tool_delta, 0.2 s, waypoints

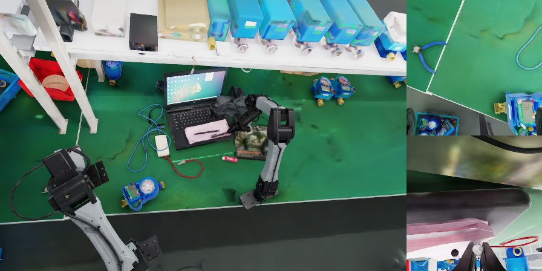R 325 1052 607, -58 76 -29, 36 -8 -93, 7. L -261 770 232, -23 87 44, 89 1 45, 98. Camera 1095, 15 87 47, 99 -17 0

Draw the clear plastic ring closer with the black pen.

R478486453515508482493 L500500500
